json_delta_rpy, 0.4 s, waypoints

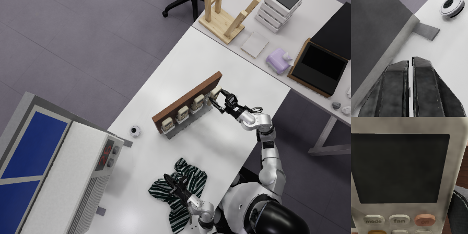R 360 -314 313, 94 -26 -22, -26 -97 3, 46. L 356 72 174, 95 -18 -24, -30 -68 -67, 0. Camera 352 8 1089, 12 -19 -97, -85 -53 0

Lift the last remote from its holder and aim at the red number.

{"right": {"position": {"x": 10.1, "y": 57.9, "z": -10.1}, "rotation": {"roll": -1.7, "pitch": 3.9, "yaw": 9.7}, "grip": 0.00}, "left": {"position": {"x": 1.7, "y": -3.3, "z": 3.0}, "rotation": {"roll": 0.0, "pitch": -0.3, "yaw": 0.2}}}
